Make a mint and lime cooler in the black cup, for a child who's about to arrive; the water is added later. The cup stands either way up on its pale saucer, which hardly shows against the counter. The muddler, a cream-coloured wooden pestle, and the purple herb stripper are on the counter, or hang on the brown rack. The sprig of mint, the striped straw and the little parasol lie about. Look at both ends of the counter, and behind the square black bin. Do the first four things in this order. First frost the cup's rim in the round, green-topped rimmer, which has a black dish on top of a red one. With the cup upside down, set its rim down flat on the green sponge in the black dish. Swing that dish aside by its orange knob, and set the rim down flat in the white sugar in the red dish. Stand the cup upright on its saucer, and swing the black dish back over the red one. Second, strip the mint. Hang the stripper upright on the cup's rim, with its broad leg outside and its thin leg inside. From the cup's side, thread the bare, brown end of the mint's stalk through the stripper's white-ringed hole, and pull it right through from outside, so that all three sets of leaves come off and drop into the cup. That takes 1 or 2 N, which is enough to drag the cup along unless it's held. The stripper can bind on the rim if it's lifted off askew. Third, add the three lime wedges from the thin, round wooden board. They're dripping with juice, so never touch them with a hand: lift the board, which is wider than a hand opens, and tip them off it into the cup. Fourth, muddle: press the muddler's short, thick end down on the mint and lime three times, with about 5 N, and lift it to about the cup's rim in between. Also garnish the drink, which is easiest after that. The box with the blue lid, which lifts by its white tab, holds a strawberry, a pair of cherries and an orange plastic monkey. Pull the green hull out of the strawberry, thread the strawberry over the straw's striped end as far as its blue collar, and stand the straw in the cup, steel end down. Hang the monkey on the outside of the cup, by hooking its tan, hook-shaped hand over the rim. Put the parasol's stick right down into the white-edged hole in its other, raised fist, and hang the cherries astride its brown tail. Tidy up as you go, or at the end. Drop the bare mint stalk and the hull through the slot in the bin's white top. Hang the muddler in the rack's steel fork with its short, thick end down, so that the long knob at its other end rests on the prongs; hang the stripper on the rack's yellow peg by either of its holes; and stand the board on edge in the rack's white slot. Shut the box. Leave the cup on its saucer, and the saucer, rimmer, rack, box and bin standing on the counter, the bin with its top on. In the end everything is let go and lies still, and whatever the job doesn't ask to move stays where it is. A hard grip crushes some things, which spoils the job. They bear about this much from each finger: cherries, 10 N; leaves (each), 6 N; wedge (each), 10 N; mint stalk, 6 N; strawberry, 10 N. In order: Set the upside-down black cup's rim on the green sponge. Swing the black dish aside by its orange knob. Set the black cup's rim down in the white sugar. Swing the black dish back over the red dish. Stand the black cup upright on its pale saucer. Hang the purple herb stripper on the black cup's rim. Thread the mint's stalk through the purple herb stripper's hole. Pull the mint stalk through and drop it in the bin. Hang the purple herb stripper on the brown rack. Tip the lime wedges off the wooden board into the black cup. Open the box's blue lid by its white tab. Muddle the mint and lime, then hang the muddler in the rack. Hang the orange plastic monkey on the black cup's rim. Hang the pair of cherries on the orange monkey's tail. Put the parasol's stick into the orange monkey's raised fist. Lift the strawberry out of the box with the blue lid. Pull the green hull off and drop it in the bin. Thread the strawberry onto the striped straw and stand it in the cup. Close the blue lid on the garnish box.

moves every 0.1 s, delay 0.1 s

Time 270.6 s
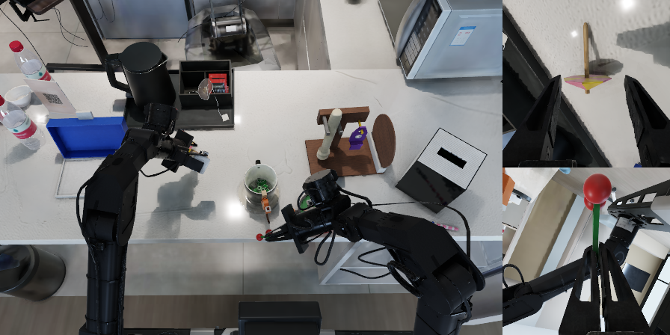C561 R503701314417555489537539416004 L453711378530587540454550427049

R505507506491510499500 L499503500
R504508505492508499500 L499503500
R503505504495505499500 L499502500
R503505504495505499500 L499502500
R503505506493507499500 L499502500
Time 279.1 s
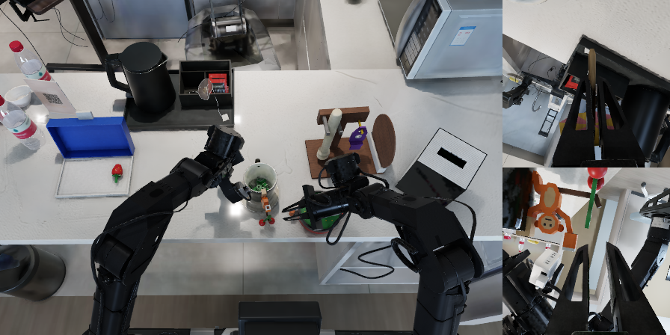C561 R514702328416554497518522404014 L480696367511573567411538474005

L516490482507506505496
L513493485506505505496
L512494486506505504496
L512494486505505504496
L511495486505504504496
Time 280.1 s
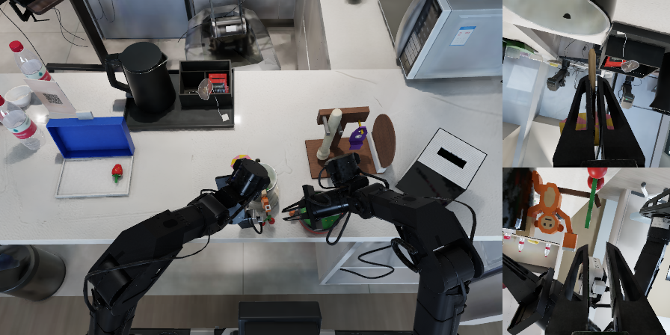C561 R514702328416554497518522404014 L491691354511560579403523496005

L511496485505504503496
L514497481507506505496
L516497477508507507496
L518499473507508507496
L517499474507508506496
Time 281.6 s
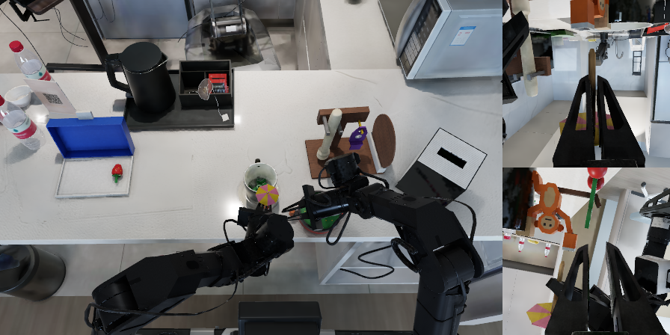C561 R514702328416554497518522404014 L504690334517544588402498520005

L503501496
L501501498
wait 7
L501502501499501500496
L501505503
L501504503
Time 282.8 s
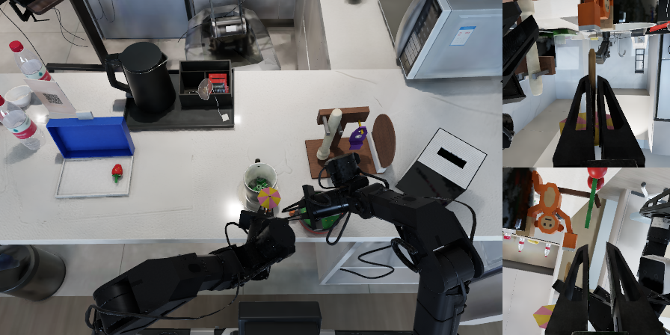C561 R514702328416554497518522404014 L505690333518543588402497521005

L501505503498500501496
L501505503
L500503503
L500502503
L499500502
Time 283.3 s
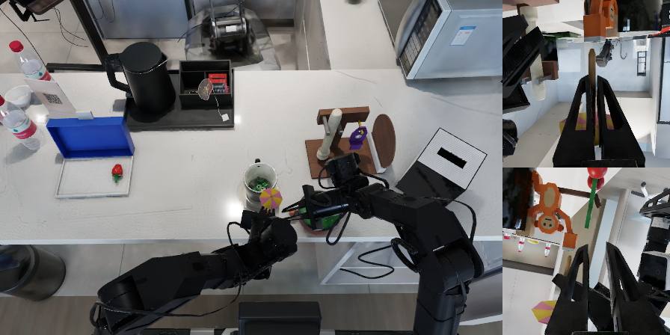C561 R514702328416554497518522404014 L506692333518545588402496522005

L499500502
hold
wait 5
L500498500
L499497501500500499496
L498498501
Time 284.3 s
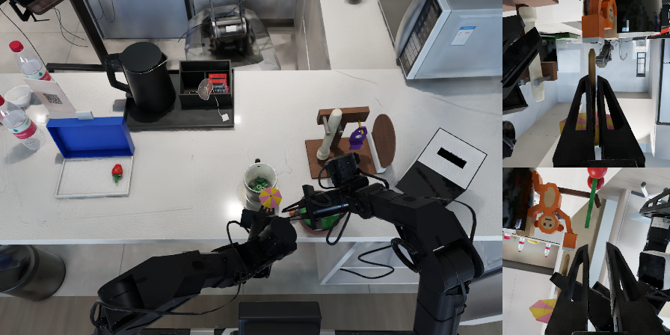C561 R514702328416554497518522404014 L506692334518545587402497521005

L498498500500500498496
L499501500
L499504500499500500496
L499505500
L500505500
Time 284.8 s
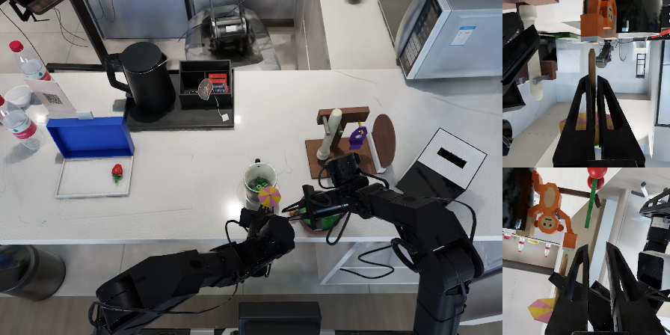C561 R514702328416554497518522404014 L506692334519545587402499522005

L500506500
L499507500
L499508500
L500508500
L500510500
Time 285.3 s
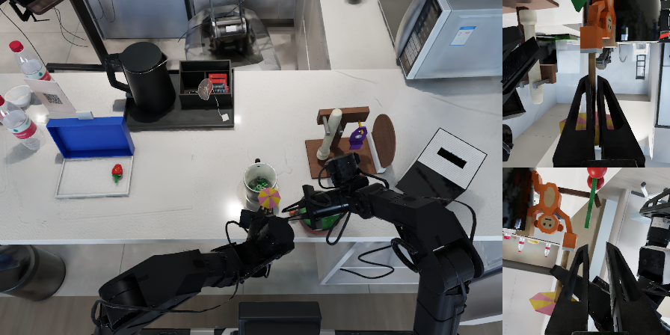C561 R514702328416554497518522404014 L505694334519546587402499522005

L499508499
L499506499
hold
hold
hold
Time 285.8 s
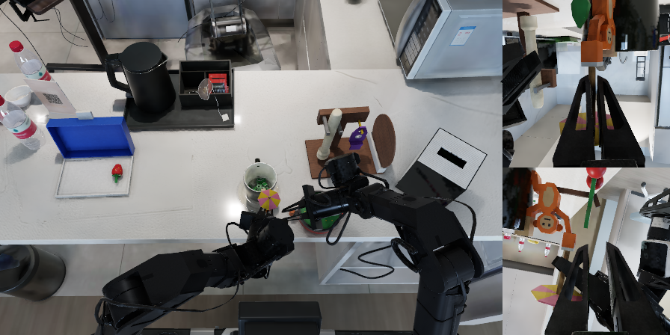C561 R514702328416554497518522404014 L505696334518546587402498522005

L500501500500501500517
L500501499500501500517
L500500499501500501512
L500500500
L499496494
L498492488
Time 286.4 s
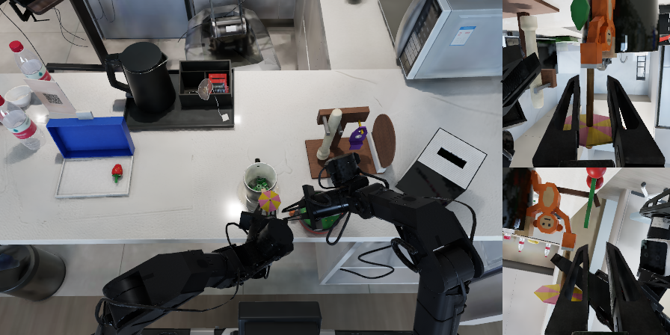C561 R514702328416554497518522404014 L505696334518546587402498522021

L495486477500499499500
L492481469499499497500
L495485478
L489494496497495494500
L481504507493488491500
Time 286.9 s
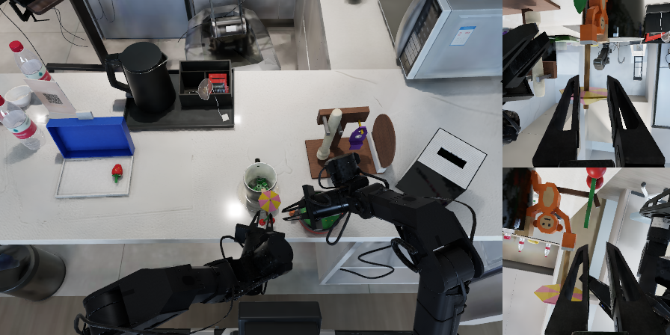C561 R514702328416554497518522404014 L503692325518547586402502519021

L475508513492486491500
L476507515492486490500
L476506515493485490500
L477506516493484491500
L477506515493485490500
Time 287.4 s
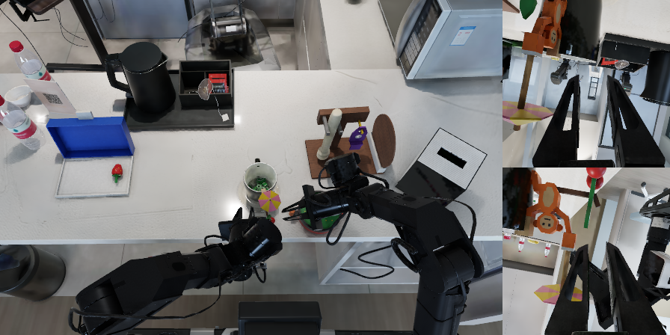C561 R514702328416554497518522404014 L491696331506557582402520493021

L477505515494485490500
L476505515495484490500
L477503516495484490500
L477504515495484490500
L477504515495484490500
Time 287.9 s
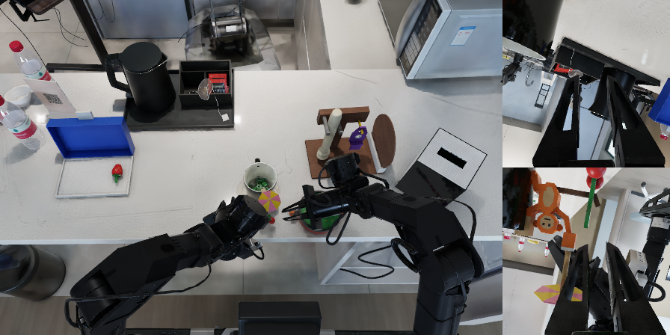C561 R514702328416554497518522404014 L480699337496565576414536464021

L477504514496484490500
L477503515496484490500
L477503514496484490500
L477502514497484490500
L477502513497484491500
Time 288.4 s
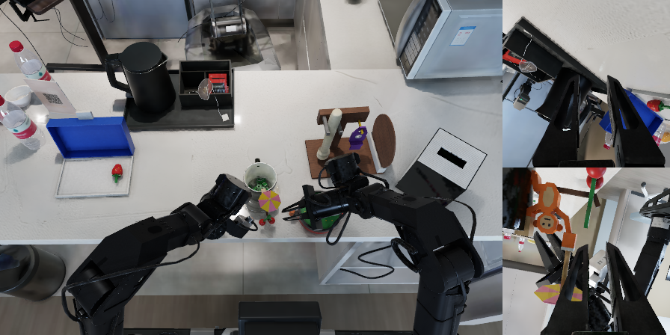C561 R514702328416554497518522404014 L470701343489571569434547441021

L476502513497483490500
L477502513497483490500
L476502513497483490500
L476502513498484490500
L476501512498484490500
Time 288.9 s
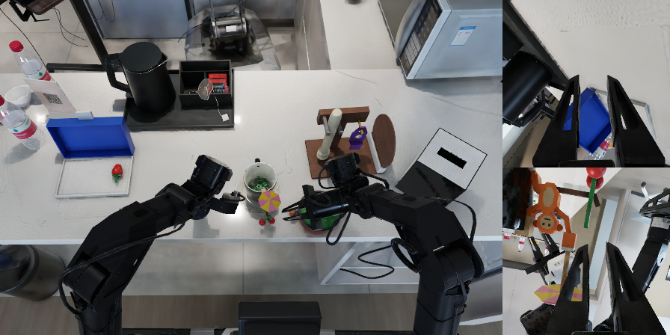C561 R514702328416554497518522404014 L458702350484578560467553422021

L476502511498483490500
L476501511498483491500
L476502511498483491500
L476502511499483490500
L475502510499483490500
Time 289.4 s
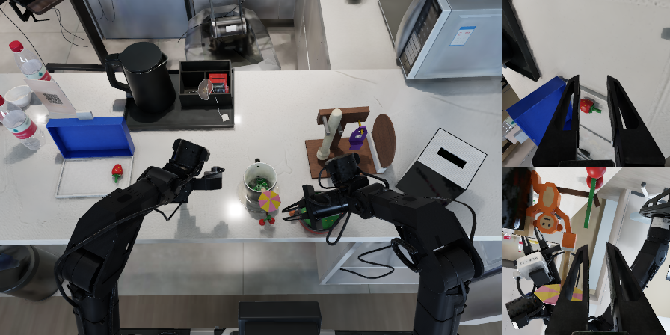C561 R514702328416554497518522404014 L447702355482583553502554416021

L475502509498483490500
L476502509499483490500
L476502509499483491500
L475502508499483491500
L476502508499483490500
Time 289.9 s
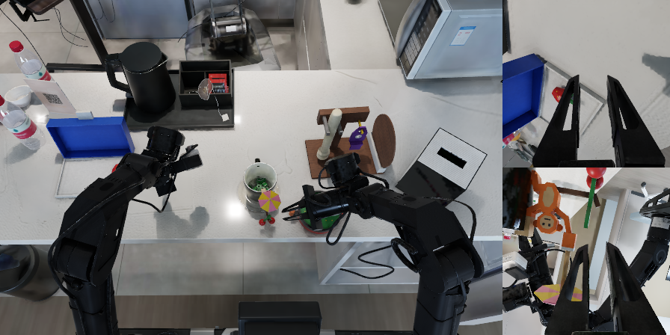C561 R514702328416554497518522404014 L436703358482587546533550420021

L476503507499483490500
L476503507499483490500
L476503506499483491500
L475503506499483491500
L476503506499484490500
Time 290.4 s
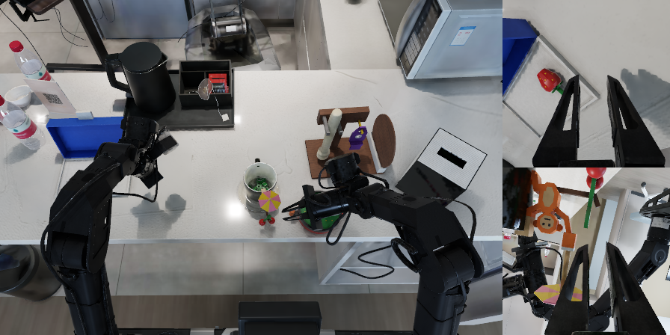C561 R514702328416554497518522404014 L424704362486591540567538436021

L476504505499483490500
L476504505499483490500
L477504504499483490500
L477505504499483491500
L478505503499483491500
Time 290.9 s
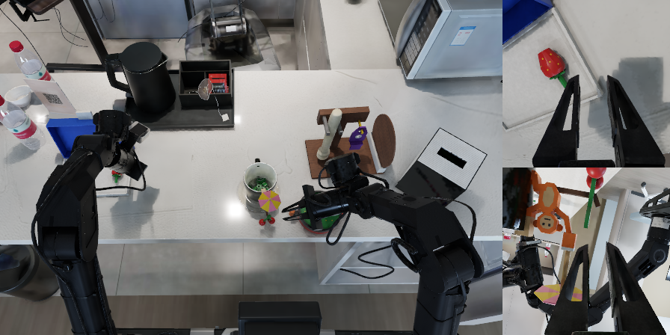C561 R514702328416554497518522404014 L413705364492593536588523460021

L478505503499483490500
L479505502499484490500
L486504501499491494500
L488504501499492495500
L490504501499490494500
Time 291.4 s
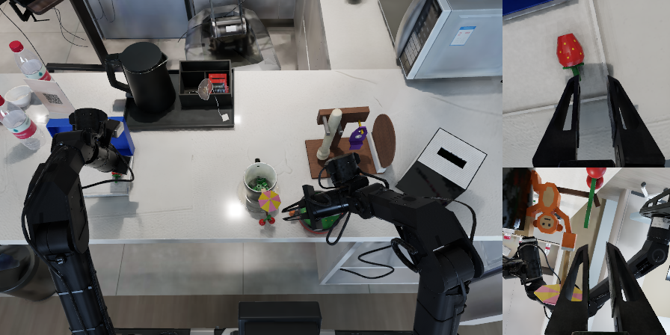C561 R514702328416554497518522404015 L405707365498594533598509482021

L489504501499491495500
L491503500499494496500
L493503500500494496500
L493503500500493496500
L492502500499493496500
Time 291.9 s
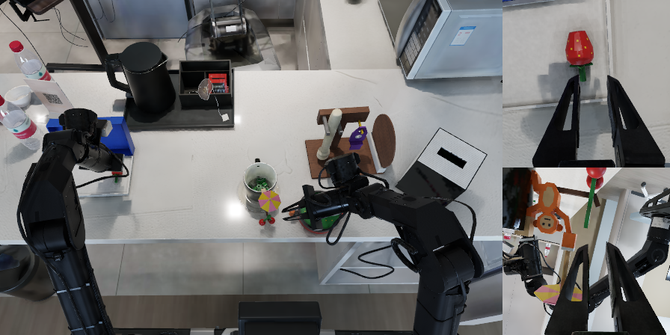C561 R514702328416554497518522404015 L401708365501595532600501494021

L492503500499493496500
L494502501500496497500
L497502501
L499500501
L500500500
